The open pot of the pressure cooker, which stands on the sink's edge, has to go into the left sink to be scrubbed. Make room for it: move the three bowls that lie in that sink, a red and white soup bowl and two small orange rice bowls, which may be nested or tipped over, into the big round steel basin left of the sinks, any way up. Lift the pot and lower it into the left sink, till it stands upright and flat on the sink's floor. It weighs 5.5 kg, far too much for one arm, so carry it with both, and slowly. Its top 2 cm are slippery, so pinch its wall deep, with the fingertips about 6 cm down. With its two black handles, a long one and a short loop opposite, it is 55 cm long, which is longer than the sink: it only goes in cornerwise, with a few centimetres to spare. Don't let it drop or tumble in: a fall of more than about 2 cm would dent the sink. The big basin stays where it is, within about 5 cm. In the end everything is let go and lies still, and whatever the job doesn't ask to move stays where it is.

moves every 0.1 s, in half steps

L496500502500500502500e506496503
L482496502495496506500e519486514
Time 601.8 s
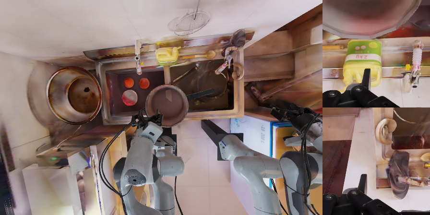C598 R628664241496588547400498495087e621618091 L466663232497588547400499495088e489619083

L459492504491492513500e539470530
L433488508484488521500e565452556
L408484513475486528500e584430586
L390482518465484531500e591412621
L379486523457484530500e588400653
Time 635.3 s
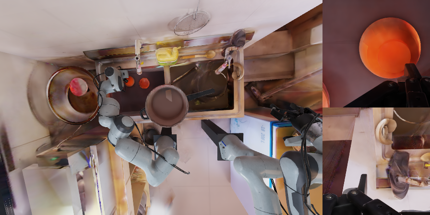C598 R628664241496588547400498495087e621618091 L382805285494600495418498557000e422671198

L502496500
L502496500
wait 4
L500502496500500500540
L503506494502500498540
L505514492504500496540
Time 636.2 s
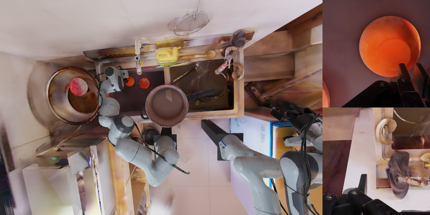C598 R628664241496588547400498495087e621618091 L382805285494600495418498557019e422671198

L507522491504500496540
L511528489507498495540
L515534491509498493540
L515532493509498493540
L515528495509500493535
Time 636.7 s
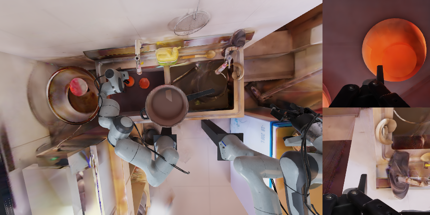C598 R628664241496588547400498495087e621618091 L382808283496600497417499556067e421672197

L512532499507500495525
L512538501506500497516
L510548503504500496506
L508556505
L501560508
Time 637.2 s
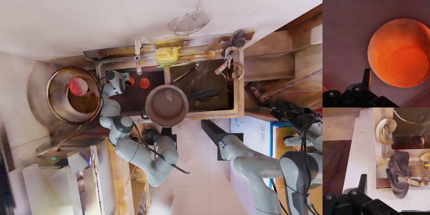C598 R628664241496588547400498495087e621618091 L384813281499600497418501557087e421676196

L497560512
L497552514
L497544516
L495536516
L495532514
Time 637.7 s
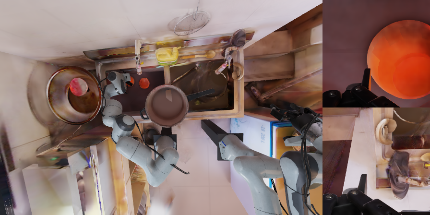C598 R628664241496588547400498495087e621618091 L384820281500600498418501557087e422682197

L495526514
L497524512e517520516
L497520512504500502460e517516516
L497518510504500504460
L495514510502500504460
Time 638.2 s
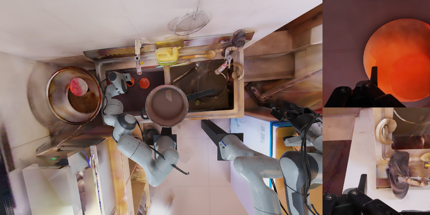C598 R628664241496588547400498495087e621618091 L384822282500600499417500556072e423684198

L495512506502500504460
L495512506502500502460
L496512504502500502460
L498512504502500502460
L500512502
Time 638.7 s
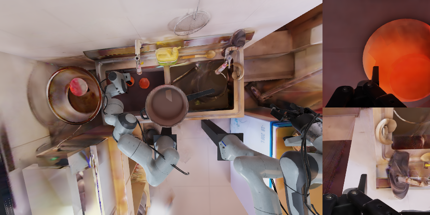C598 R628664241496588547400498495087e621618091 L384821283499600499417499557071e423684198

L502512500
L502512498
L502512496
L502508496
L502504496
L504500496
L504496496
L504490496
L504486496
L504482496
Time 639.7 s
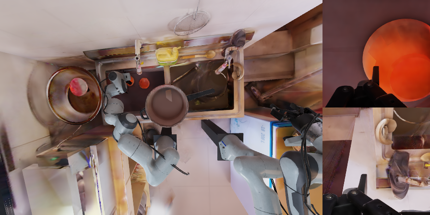C598 R628664241496588547400498495087e621618091 L383821284498600500418498557070e424684199

L505478494
L505474494
L505470492
L507466493
L507462491
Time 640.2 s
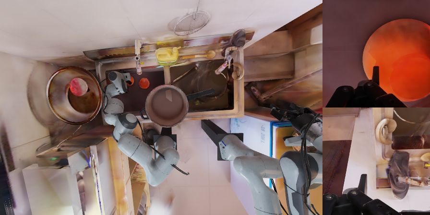C598 R628664241496588547400498495087e621618091 L383821284498600501418498557070e424684199

L507458491
L505456488
L505460488
L507464487e494452499
L507468485e494456499
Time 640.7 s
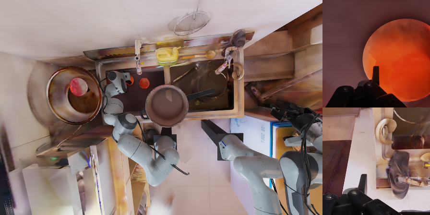C598 R628664241496588547400498495087e621618091 L383819285498600501418498557070e423682199

L507470485
L507470487
L509472489
L511482487
L515494487
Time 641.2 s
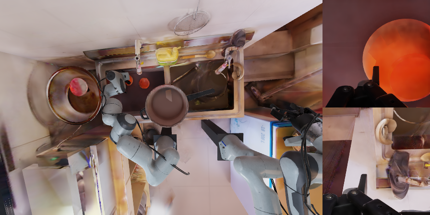C598 R628664241496588547400498495087e621618091 L382815284497600501418497557070e423677199

L513504487
L509508493
L504508498
L500504504
L497502506
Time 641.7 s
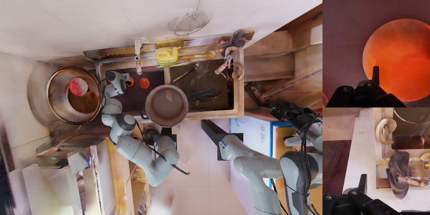C598 R628664241496588547400498495087e621618091 L384815282499600499418499557070e423676198

L497502506
L497502506
L497502506
L497502506
L497502506
L497502506
L499502506
L500504504
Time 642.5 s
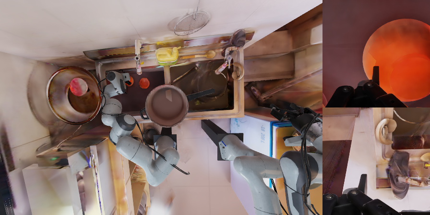C598 R628664241496588547400498495087e621618091 L384815283498600500417499556070e423676198

L500506502
L500506500
L500506500
hold
hold
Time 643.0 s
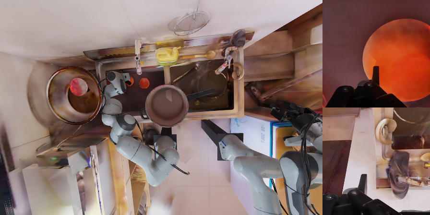C598 R628664241496588547400498495087e621618091 L384816283499600500417499556070e423677198

hold
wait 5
L500482496
L498464496
L499422490
L498384484
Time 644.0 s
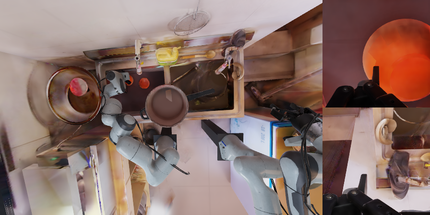C598 R628664241496588547400498495087e621618091 L383812285498600501417498556070e423674198

L497350470
L498330454
L507368450494500499490
L510370441494504497490
L514370437494508497490
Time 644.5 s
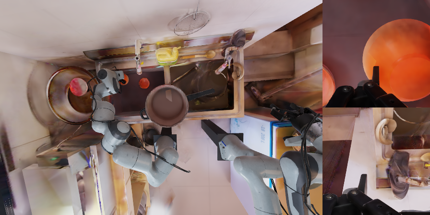C598 R628664241496588547400498495087e621618091 L379788284497600501418497557070e421656193

L510358437494516495490
L502344432494522497490
L495336427496526498490
L493336425496528498490
L487344420496530498490
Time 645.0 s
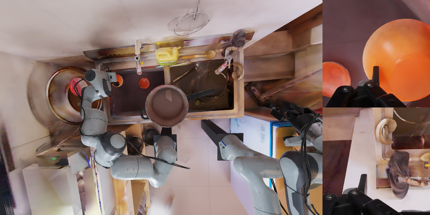C598 R628664241496588547400498495087e621618091 L375761278497600501426497567070e421638183

L481350420496530498490
L468360419496530498490
L458370418496528496490
L440386416496528496490
L425400419496530496490
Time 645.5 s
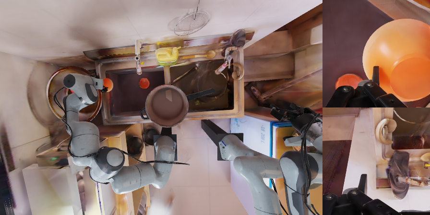C598 R628664241496588547400498495087e621618091 L363736267497600500438498579070e423625172

L420428428498528498490
L421450440498524496490
L426468451500522496490
L455482470501516494490
L450498473501516494490
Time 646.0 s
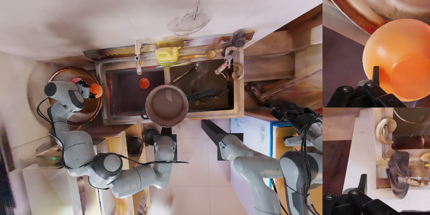C598 R628664241496588547400498495087e621618091 L348727256495600499449498586070e422625167

L444512473501516494490
L429518467503518494490
L440518472502514496490
L435526470502516496490
L433532468500518496490
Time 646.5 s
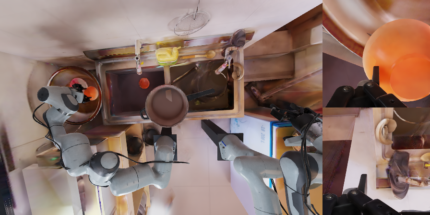C598 R628664241496588547400498495087e621618091 L338729251497600501455498589070e418629166

L423538465500520498490
L438532472500516500490
L438542472498516500490
L437550470498518500490
L429558467498520502490
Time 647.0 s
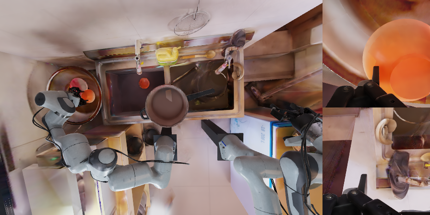C598 R628664241496588547400498495087e621618091 L326736245498600501464498593070e413638166

L442548476498516502490
L446556479498516502490
L448562481498518502490
L444572479498520502490
L453558484498516502490
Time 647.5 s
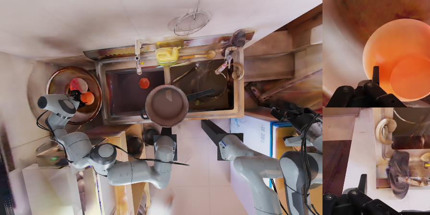C598 R628664241496588547400498495087e621618091 L318747241499600502472498596070e409649167

L457566486498512502490
L459572488498510504490
L457580488498508504490
L465564493498508504490
L466566495498506504490
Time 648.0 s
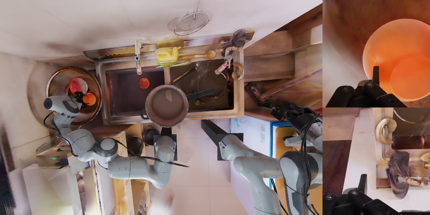C598 R628664241496588547400498495087e621618091 L314759238500600501475499597070e407660169

L470564497497506506490
L470562497497504506490
L476544498497504506490
L476538500499504506490
L476532500499506506490
